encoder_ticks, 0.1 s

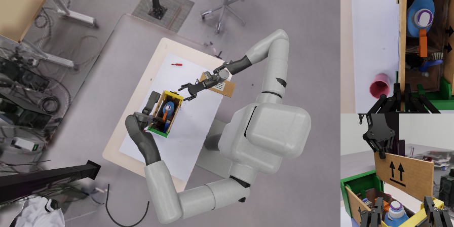R joints 42 79 -89 -120 54 -39 -1, 369 -106 269, 63 77 9, 77 -63 0, 56. L joints -116 31 117 -82 -55 39 -64, 467 82 283, 0 -29 -96, -100 -3 1, 5. Camera 313 192 1240, 8 -17 -98, -91 -42 0
2529,2945,1033,684,2663,1610,2031,56,729,2398,3375,1120,1426,2494,1319,5

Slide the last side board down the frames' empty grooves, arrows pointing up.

2529,2945,1033,684,2663,1610,2031,56,727,2386,3378,1123,1430,2502,1318,0
